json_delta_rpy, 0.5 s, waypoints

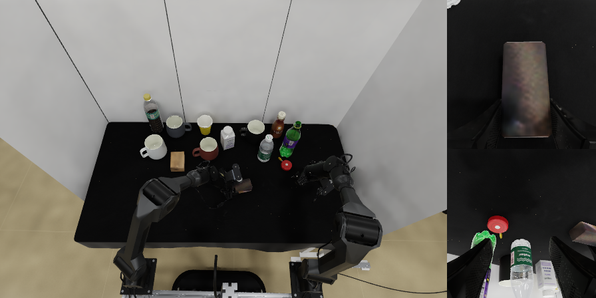R 359 -302 134, 30 27 -91, -63 77 2, 64. L 341 -38 25, 13 -52 -85, -97 -26 1, 49. Camera -98 15 1064, 52 0 -85, 3 -100 2

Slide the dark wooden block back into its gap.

{"right": {"position": {"x": -0.1, "y": 0.1, "z": -0.1}}, "left": {"position": {"x": 15.0, "y": -5.3, "z": -1.8}, "rotation": {"roll": 0.8, "pitch": 0.1, "yaw": 24.1}, "grip": 0.43}}
